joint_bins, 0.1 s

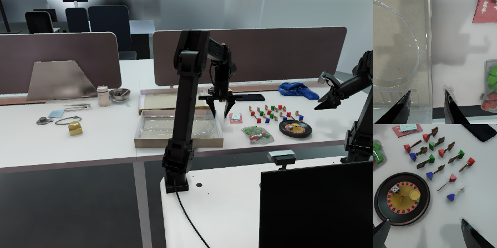R joints -32 72 49 -55 -45 -78, 259 -311 115, 45 54 -71, 76 -65 0, 87. L joints -36 109 89 -69 -2 -28, 293 92 79, -4 0 -100, -14 -99 1, 40. Camera -619 366 559, 87 -13 -48, -15 -99 0

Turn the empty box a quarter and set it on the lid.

128 128 128 128 128 128 255 128 128 128 128 128 128 115
